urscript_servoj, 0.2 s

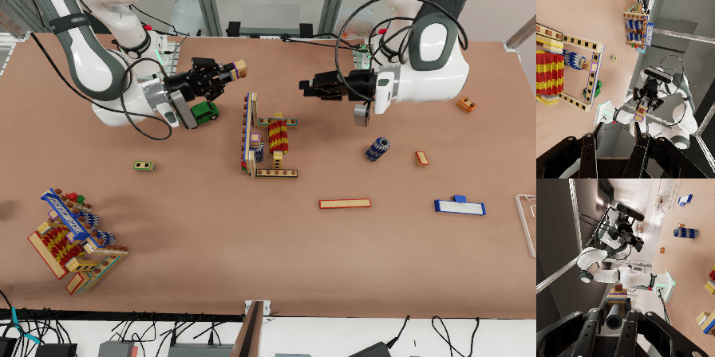R joints 4 6 19 -132 89 91 -56, 347 -83 380, -38 93 2, 11 7 -99, 32. L joints 3 -7 -24 -136 -84 107 17, 389 119 368, -17 -93 -32, 26 -35 90, 53. Camera 839 24 935, -32 0 -95, -1 100 0
servoj([0.0773, 0.1044, 0.3231, -2.3121, 1.5587, 1.5842, -0.9840]) # right
rq_move(164) # right
servoj([0.0550, -0.1189, -0.4172, -2.3756, -1.4634, 1.8640, 0.3023]) # left
rq_move(101) # left

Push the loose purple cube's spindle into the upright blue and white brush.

servoj([0.0486, 0.2223, 0.3076, -2.2305, 1.6007, 1.4686, -1.0170]) # right
rq_move(255) # right
servoj([0.0132, -0.0927, -0.4608, -2.3165, -1.5608, 1.9302, 0.4118]) # left
rq_move(100) # left
